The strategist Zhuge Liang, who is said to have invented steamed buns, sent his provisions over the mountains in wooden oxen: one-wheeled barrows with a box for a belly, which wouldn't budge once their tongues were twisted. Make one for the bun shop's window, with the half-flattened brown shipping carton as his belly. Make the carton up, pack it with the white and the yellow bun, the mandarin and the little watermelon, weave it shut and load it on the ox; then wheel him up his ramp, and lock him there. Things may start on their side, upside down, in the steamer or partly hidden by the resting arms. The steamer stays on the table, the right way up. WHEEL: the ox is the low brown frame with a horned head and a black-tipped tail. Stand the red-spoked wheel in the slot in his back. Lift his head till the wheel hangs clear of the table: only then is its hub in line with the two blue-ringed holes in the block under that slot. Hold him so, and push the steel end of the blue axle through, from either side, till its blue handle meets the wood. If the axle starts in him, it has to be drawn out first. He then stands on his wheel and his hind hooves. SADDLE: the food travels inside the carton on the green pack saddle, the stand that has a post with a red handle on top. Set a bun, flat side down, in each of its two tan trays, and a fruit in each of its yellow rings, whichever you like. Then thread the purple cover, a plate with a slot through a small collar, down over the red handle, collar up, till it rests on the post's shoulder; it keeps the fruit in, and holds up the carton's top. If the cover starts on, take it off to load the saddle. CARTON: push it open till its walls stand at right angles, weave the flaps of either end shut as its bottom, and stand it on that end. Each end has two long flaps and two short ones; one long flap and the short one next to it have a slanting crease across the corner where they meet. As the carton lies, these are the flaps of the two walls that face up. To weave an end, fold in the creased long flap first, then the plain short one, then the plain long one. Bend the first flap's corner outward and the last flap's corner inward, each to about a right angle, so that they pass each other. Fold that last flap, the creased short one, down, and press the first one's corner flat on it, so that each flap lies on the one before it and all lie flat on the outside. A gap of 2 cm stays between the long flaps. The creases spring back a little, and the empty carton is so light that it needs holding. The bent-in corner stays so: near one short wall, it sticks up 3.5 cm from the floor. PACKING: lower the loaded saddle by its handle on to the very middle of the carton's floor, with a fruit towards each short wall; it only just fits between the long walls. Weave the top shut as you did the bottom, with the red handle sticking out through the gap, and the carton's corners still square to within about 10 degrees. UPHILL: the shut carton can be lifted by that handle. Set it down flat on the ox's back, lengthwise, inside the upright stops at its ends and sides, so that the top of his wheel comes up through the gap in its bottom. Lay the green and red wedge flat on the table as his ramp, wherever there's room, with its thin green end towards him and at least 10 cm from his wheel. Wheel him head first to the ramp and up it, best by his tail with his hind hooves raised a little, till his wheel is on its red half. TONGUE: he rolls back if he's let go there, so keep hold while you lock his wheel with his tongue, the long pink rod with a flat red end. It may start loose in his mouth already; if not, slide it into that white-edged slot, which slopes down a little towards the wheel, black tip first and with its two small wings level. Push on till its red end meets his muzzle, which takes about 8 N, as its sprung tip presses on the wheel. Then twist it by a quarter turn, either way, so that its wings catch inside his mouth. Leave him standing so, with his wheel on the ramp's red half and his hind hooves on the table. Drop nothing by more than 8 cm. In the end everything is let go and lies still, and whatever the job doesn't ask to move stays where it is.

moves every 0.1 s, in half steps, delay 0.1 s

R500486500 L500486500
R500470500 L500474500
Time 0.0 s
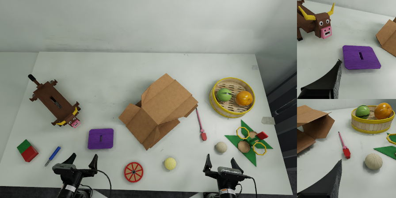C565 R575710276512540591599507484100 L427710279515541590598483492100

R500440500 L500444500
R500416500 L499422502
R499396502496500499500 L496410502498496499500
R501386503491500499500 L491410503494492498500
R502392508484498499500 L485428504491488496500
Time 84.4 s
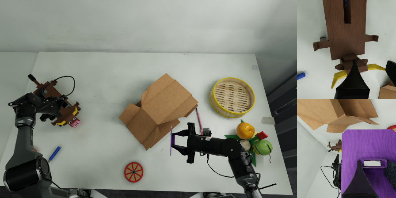C565 R522683289426561527497537407039 L395704330510596526572475565051

R546510507518504478490 L420520532492490526500
R555508509521504473490 L409524537492488529500
R565510508523504467490 L403526538493488531500
R575512508526506462490 L402524537492488533500
R555510509519504472490 L426514526495490525500
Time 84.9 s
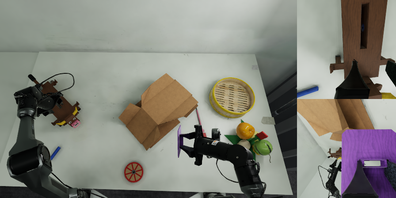C565 R532684288437569536503549413039 L381710337493598520571491570051

R560510508519504469490 L439508521498492520500
R568508508521504463490 L449506518499494516500
R582510508524506455490 L458502515500496514500
R588510507523506453490 L469500510500496510500
R589510508520504453490 L478496504500496507500
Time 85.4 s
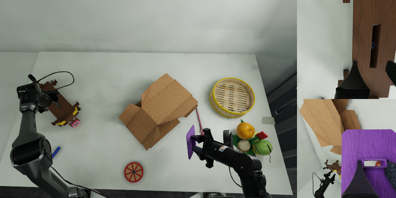C565 R544686287456577546515557419039 L374712340485597517569498572051

R592508508519504452490 L481496504501498506500
R593508506515504450490 L482496505
R593508506512502448490 L483496503
R596506506509502448490 L483496503
R596504506508502447490 L483498503
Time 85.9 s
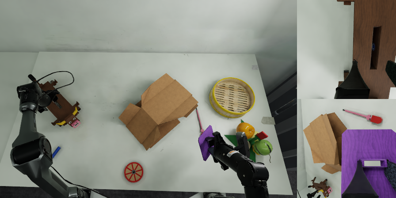C565 R561688286481583552533555423039 L374712340484597517569498573051

R597504504505500447490 L483498503
R597502504502500448490 L484498501
R597502504498500447490 L484496501
R597502504495498448490 L483496500
R597502504491498450490 L484496501
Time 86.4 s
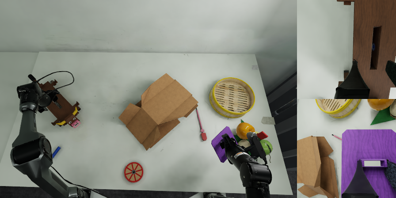C565 R578689285510585551549541423039 L374712340484597517569498573051

R594502504488496450490 L484496501
R566502507490498466490 L484496501
R560502508490496469490 L484496501
R559500507489496470490 L484496501
R558500508489496470490 L484498501
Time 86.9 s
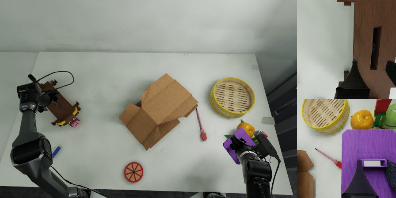C565 R591690284529585544558521421039 L373712340483597517569499573051

R545500509493498478490 L487498501
R539498510494498481490 L493500500
R535498509493498483490 L496500499
R535498509493496483490
R532498510494496484490
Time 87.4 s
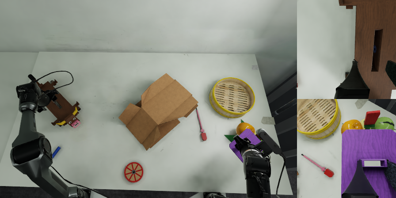C565 R598691283538584539560509421039 L372711340483597517569500573051

R529496511495498487490
R528496512496498488490
R529496511496498488490
R526494511497496486490
R521494512498496489490
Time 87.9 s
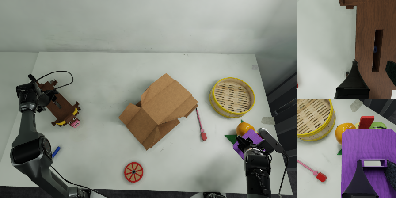C565 R601691283543583535561503421039 L372711340482597517568500573051

R515494513500496493490
R513496514502498494490
R510494514
R510494514
R508496513
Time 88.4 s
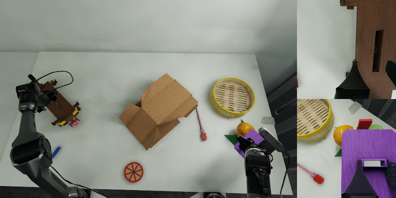C565 R602691283544583535561501421039 L372711340482597517568500573051

R508496513
R508496513
R508496513
R508496513
R508496513
R508496513
R508496513
R508496513
R506496512
R504496508
R502496504
